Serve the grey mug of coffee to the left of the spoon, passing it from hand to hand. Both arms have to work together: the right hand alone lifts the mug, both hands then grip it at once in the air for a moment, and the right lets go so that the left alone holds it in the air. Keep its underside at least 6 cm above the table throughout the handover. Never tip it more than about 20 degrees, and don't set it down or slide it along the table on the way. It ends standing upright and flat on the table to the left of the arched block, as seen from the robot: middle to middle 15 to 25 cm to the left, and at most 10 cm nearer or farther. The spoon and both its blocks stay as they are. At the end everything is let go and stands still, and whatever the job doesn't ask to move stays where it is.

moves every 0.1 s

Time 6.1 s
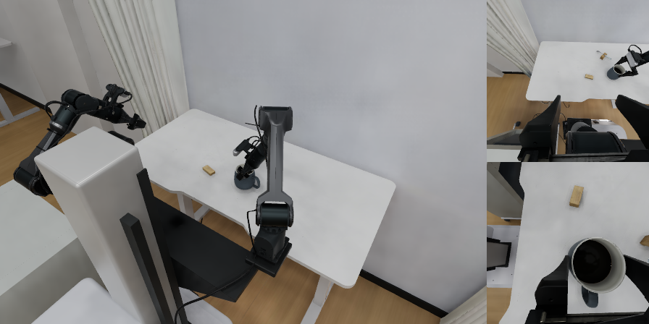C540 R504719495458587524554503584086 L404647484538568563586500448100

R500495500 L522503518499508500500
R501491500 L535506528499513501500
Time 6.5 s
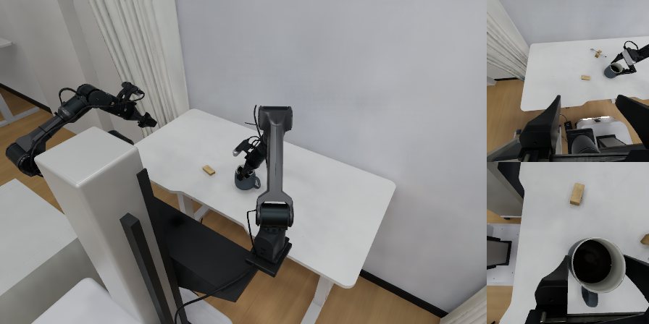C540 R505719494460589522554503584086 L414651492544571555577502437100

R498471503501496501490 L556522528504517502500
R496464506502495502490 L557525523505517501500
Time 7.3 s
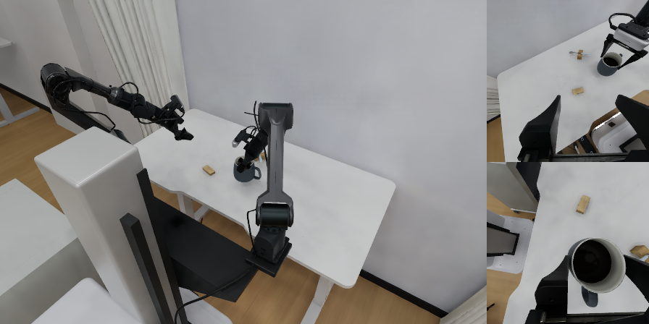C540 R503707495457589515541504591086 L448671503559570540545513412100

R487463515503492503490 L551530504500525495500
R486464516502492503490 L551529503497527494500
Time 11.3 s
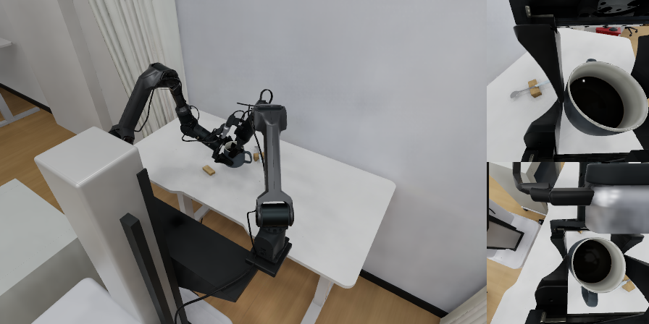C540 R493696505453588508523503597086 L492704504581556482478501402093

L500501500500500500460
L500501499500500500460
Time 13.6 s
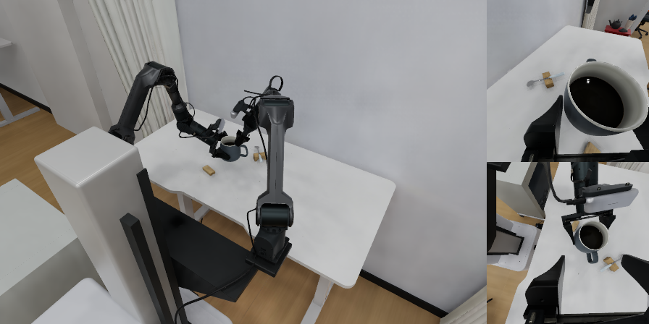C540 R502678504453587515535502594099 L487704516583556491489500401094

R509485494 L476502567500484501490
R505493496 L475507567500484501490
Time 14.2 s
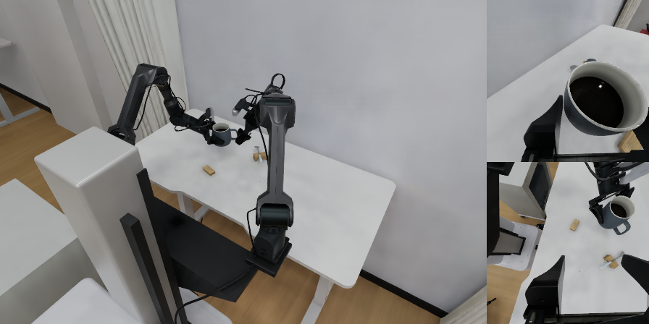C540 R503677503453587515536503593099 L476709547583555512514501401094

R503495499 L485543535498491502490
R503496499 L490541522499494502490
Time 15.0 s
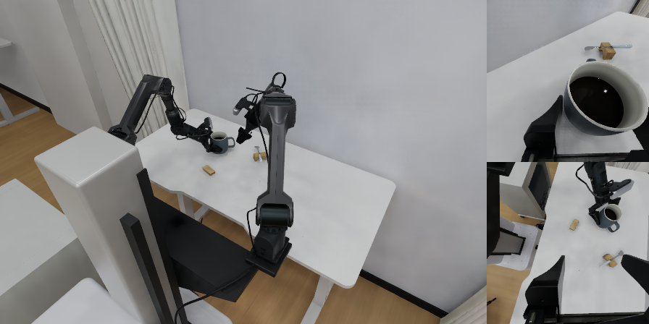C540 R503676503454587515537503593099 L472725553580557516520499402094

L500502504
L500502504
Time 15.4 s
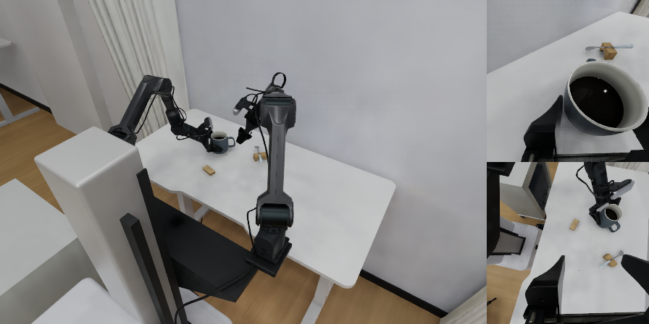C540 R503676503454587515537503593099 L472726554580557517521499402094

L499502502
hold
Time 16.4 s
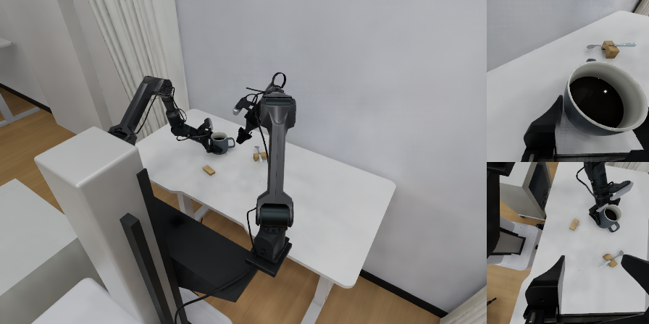C540 R503676503454587515537503593099 L472727554580557517521500402094

L500502499500499500514
L500502499500499500507
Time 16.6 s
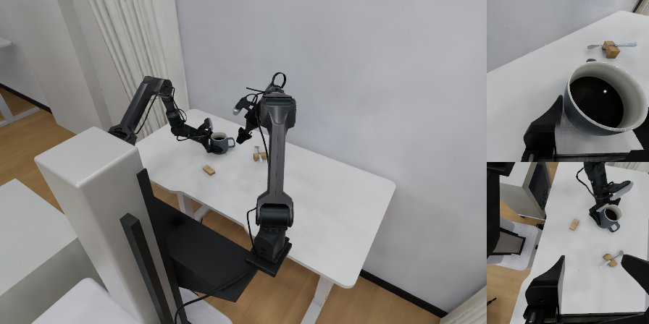C540 R503676503454587515537503593099 L473726555581556518522500402096

L500502499500500500506
L497508496
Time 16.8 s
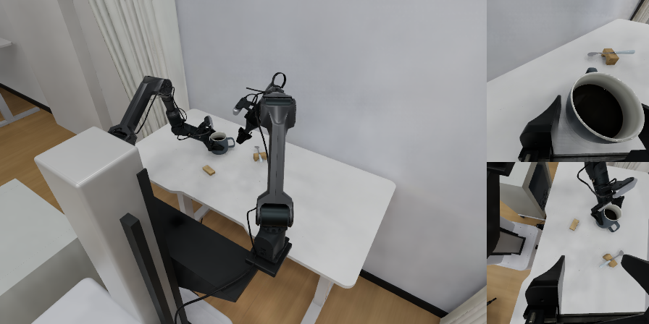C540 R503676503454587515537503593099 L474724556583553519522501402099

L494513494498500505500
L494513494498500505500
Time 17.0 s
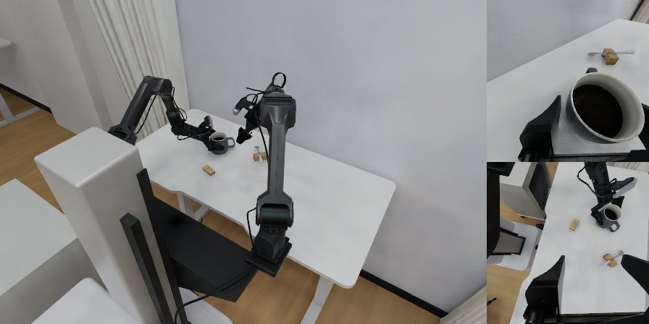C540 R503676503454587515537503593099 L474724556583553519522501402099

L493512494498500505500
L493510494498500504500
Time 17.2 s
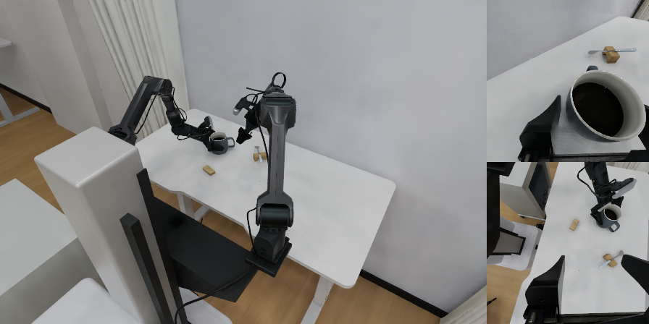C540 R503676503454587515537503593099 L473725556582555519522501402099

L489504493498500503500
L486497493
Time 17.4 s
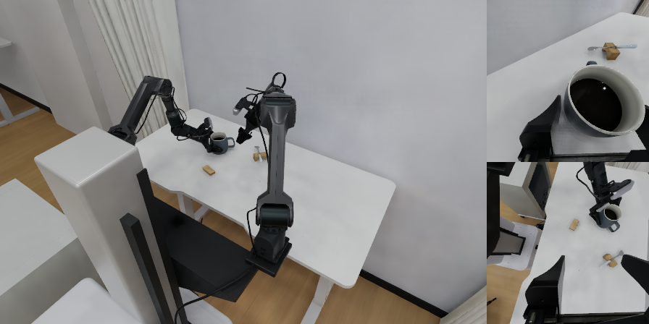C540 R503676503454587515537503593099 L472726555580556518522500402099

L479489492498500500500
L473481493
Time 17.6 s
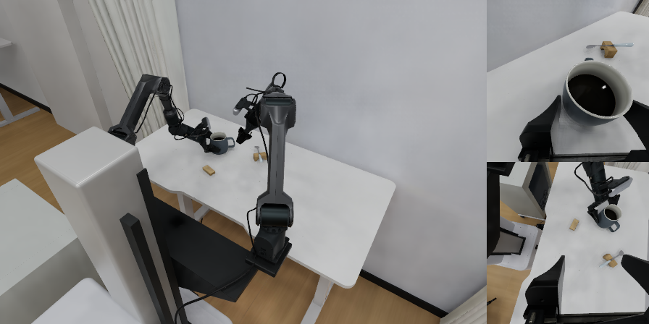C540 R503676503454587515537503593099 L468725554580558518523499403099

L468476492
L466472490499501498500
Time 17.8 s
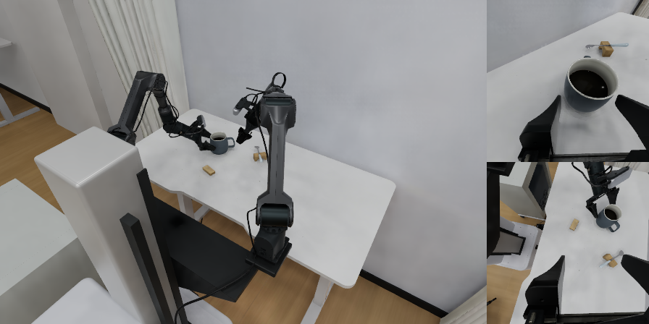C540 R503676503454587515537503593099 L462721553579558519523499403099

L468473490499500497500
L471475490499500497500
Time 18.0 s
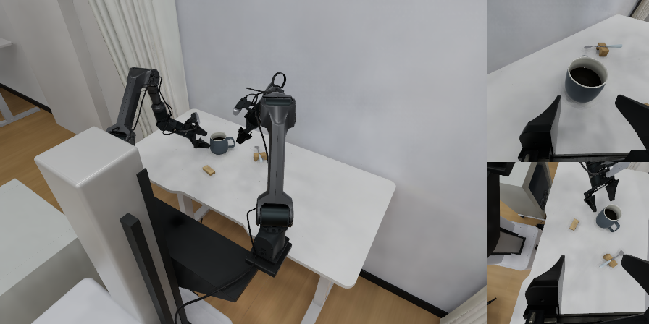C540 R503676503454587515537503593099 L456717552580558519524499403099

L480482492
L489487493
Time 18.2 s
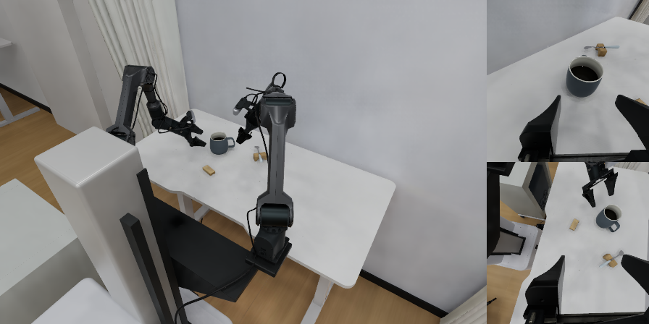C540 R503676503454587515537503593099 L453714551580557519525499403099

L497492495
L500494496
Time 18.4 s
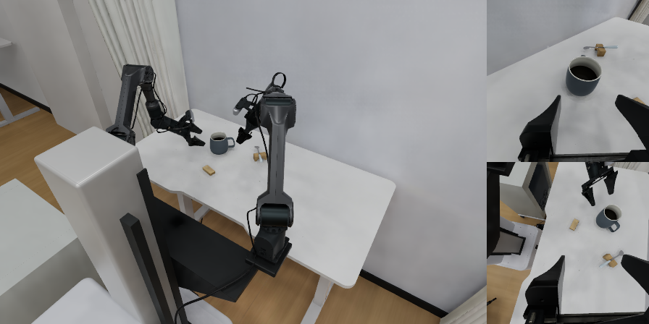C540 R503676503454587515537503593099 L452714551580557519524499403099

L501496496
L501496496
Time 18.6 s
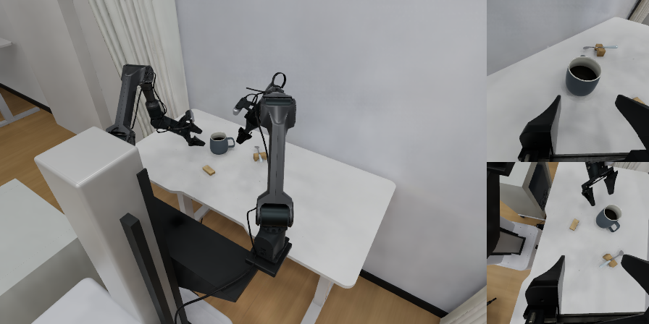C540 R503676503454587515537503593099 L452714551580557519524499403099

L501496497
L501496497
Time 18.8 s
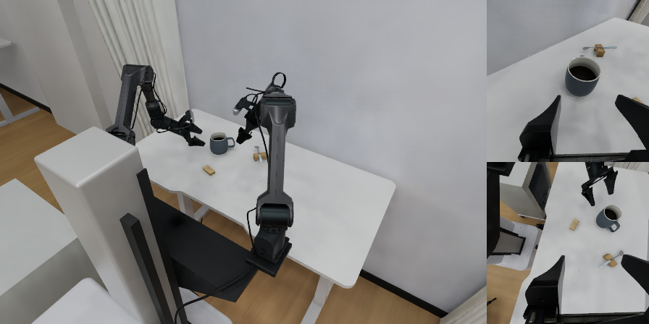C540 R503676503454587515537503593099 L452713551580557519524498403099

L501496497
L501498498
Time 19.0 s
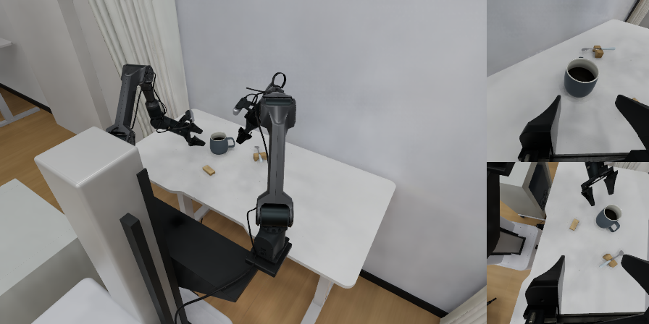C540 R503676503454587515537503593099 L453713550581556518523498403099

hold
hold
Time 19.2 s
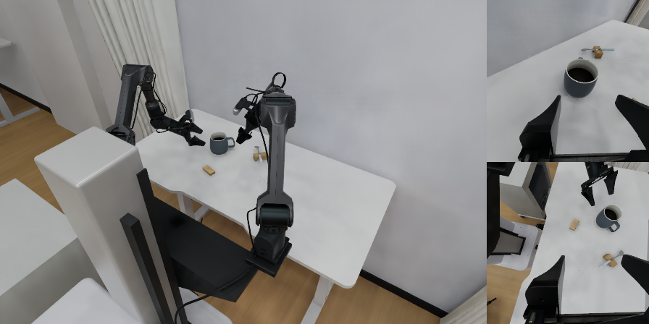C540 R503676503454587515537503593099 L453713550581556518523498403099

hold
hold
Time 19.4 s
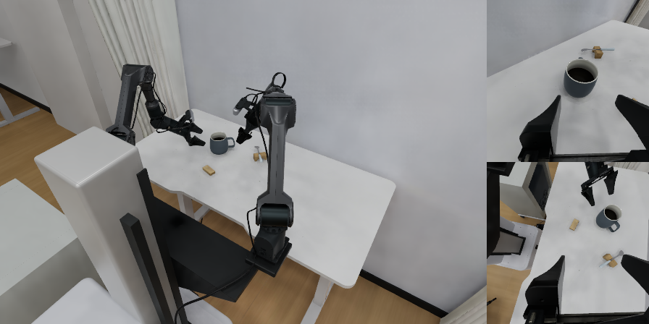C540 R503676503454587515537503593099 L453713550581556518523498403099

hold
hold
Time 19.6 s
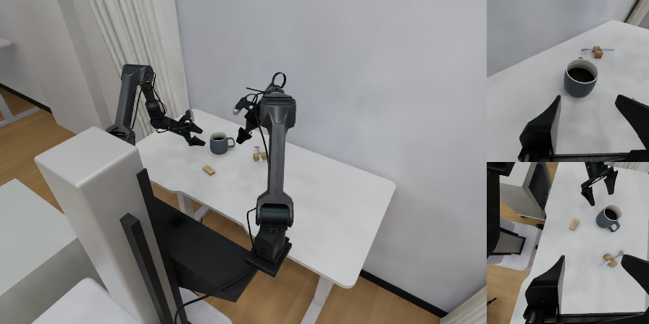C540 R503676503454587515537503593099 L453713550581556518523498403099

hold
hold
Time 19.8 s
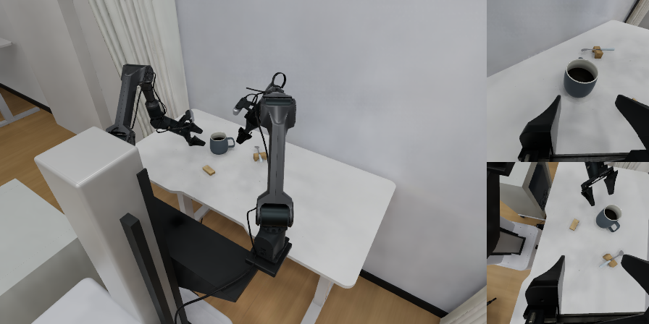C540 R503676503454587515537503593099 L453713550581556518523498403099

hold
hold
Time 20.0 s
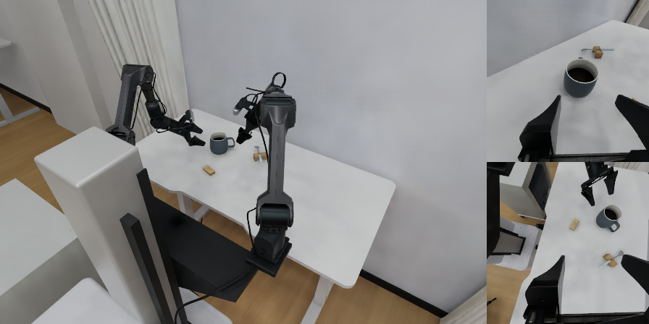C540 R503676503454587515537503593099 L453713550581556518523498403099

hold
hold
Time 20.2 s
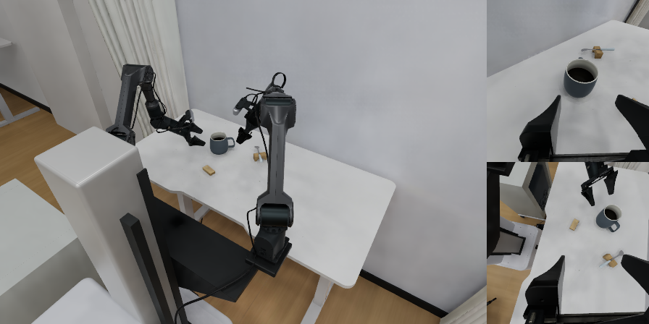C540 R503676503454587515537503593099 L453713550581556518523498403099

done
